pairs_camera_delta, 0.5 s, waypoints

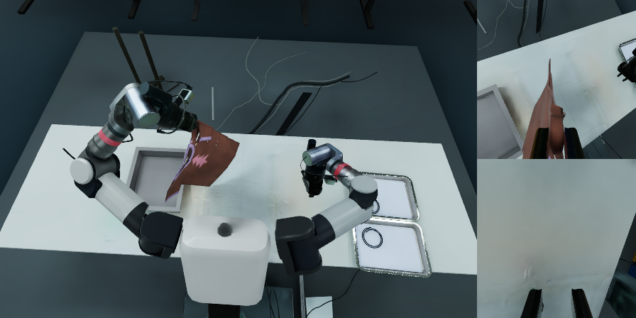R 343 163 1252, 3 74 67, 12 66 -74, 25. L -169 -127 960, 43 11 90, 84 30 -44, 12. Camera 1343, 1 -47 -88

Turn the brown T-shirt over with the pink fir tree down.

R: position x=+0 y=+0 z=+0 rotation rx=+0.0 ry=+0.0 rz=-0.1 grip=+1 | L: position x=-188 y=+19 z=-13 rotation rx=-2.6 ry=-0.3 rz=-0.2 grip=-12
